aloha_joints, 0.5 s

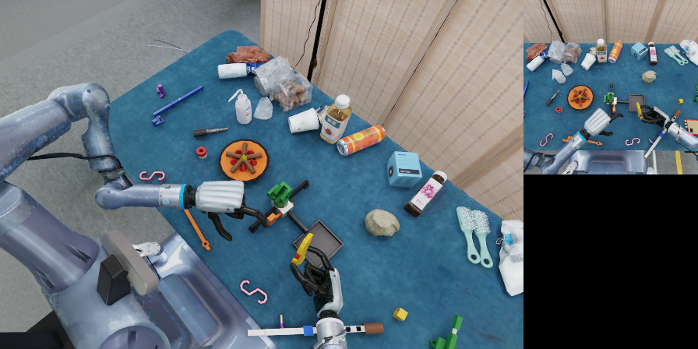R joints 39 -78 -10 -74 -99 54 114, 356 -173 117, 7 95 30, 83 11 -55, 72, tips -11 85 132, -22 144 145, -24 79 88, -41 80 79, -57 82 66. L joints -54 -98 6 -105 73 82 21, 294 -42 166, -10 -78 -61, 74 -47 48, 89, tips 4 81 139, 18 155 150, 19 78 80, 37 82 73, 54 83 64. Camera 181 -221 850, 32 34 -89, 73 -68 0
[-0.951, -1.703, 0.102, -1.836, 1.280, 1.431, 0.369, 0.92, 0.004, 0.081, 0.139, 0.018, 0.155, 0.150, 0.019, 0.078, 0.080, 0.037, 0.082, 0.073, 0.054, 0.083, 0.064, 0.686, -1.353, -0.173, -1.297, -1.731, 0.950, 1.992, 0.75, -0.011, 0.085, 0.132, -0.022, 0.144, 0.145, -0.024, 0.079, 0.088, -0.041, 0.080, 0.079, -0.057, 0.082, 0.066]

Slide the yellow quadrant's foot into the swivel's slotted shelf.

[-0.954, -1.700, 0.101, -1.837, 1.284, 1.433, 0.367, 1.00, 0.004, 0.081, 0.139, 0.018, 0.155, 0.150, 0.019, 0.078, 0.080, 0.037, 0.082, 0.073, 0.054, 0.083, 0.064, 0.569, -1.489, -0.156, -1.402, -1.722, 1.059, 2.086, 0.28, -0.011, 0.084, 0.132, -0.022, 0.144, 0.145, -0.024, 0.079, 0.088, -0.041, 0.080, 0.079, -0.057, 0.083, 0.066]
